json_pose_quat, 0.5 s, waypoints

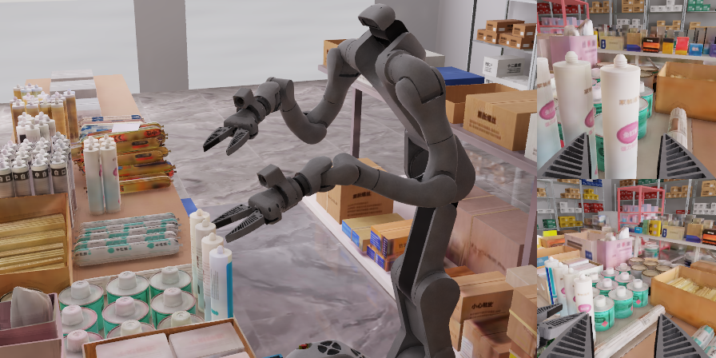R 538 65 288, 68 69 -25, 72 -70 0, 66. L 591 322 153, 91 32 -26, 33 -95 0, 70. Base. Camera 916 1751 825, -28 -90 -34, -95 30 0
{"right": {"position": [0.538, 0.065, 0.288], "rotation": [0.238, -0.728, -0.308, -0.564], "gripper": 0.066}, "left": {"position": [0.591, 0.322, 0.153], "rotation": [0.102, -0.781, -0.131, -0.602], "gripper": 0.070}, "base": [0.000, 0.000, 0.000]}

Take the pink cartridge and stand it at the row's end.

{"done": true}
